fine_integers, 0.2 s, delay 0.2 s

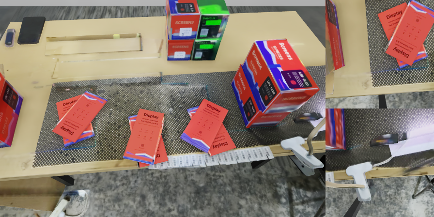R 259 -474 294, 42 2 -91, -3 -100 -3, 94. L 281 344 297, 42 -3 -90, -3 -100 2, 94. Camera 52 5 555, 54 -3 -84, -3 -100 2
25881,-47443,29409,-30428,546,-6626,9400,28123,34371,29668,30410,-326,6788,9400

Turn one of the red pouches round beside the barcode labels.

20256,-39033,28994,-30173,664,-7633,9400,33626,29964,20199,30608,-3560,4736,9400
